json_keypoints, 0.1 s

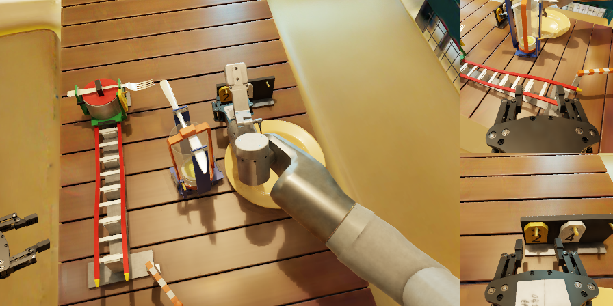R 664 -21 70, 89 1 -46, 2 -100 0, 41. L 360 344 211, 39 -84 -37, -91 -42 0, 43. Camera 113 78 809, 49 -9 -87, -18 -98 0
{"right": {"points": [557.0, -22.8, 125.1, 663.2, 9.5, 70.3, 664.2, -51.9, 70.4]}, "left": {"points": [313.1, 444.4, 256.4, 331.6, 330.3, 211.4, 388.6, 356.9, 211.5]}}

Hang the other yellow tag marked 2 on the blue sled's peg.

{"right": {"points": [563.3, -21.2, 122.7, 669.6, 11.5, 67.9, 670.6, -50.5, 68.1]}, "left": {"points": [313.2, 444.3, 256.3, 331.4, 330.1, 211.3, 388.9, 356.8, 211.4]}}
